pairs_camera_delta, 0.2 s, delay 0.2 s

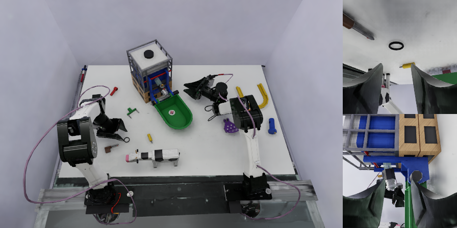R 82 -145 1121, -83 -49 27, -2 51 86, 41. L -241 103 1019, 24 54 80, 20 -84 51, 46. Camera 981, 2 -52 -86

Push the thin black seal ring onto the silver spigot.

R: rotation rx=-0.1 ry=+0.0 rz=-0.1 grip=+1 | L: position x=+4 y=+14 z=+17 rotation rx=-0.6 ry=-0.1 rz=+0.0 grip=+1
